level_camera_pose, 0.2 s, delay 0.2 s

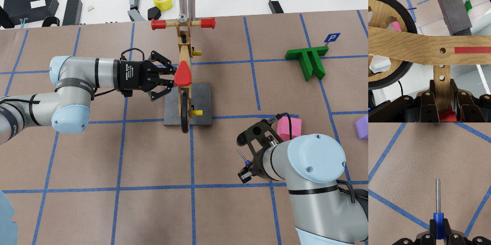R 149 681 168, -12 97 20, 85 -1 53, 12. L -36 558 382, 97 24 7, 1 -33 94, 20. Camera 801, -5 91 41, 100 6 0
R537670292488597520585499553012 L491639346597524507501467594020

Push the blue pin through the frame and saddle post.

R537670292488597520585499553000 L491642346597524507501467594000
